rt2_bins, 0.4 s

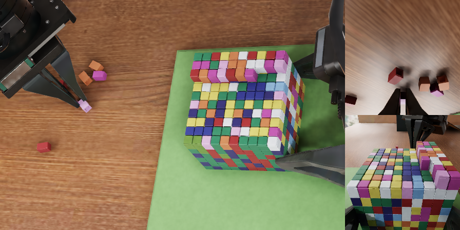R 326 10 28, -2 99 -14, 100 2 0, 81. L 354 240 14, -20 -23 -95, 74 -68 1, 6. Camera 25 -203 698, 37 41 -83, 18 -91 -37

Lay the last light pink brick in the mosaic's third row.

0 128 128 128 128 128 128 44 131 124 167 134 109 123 246
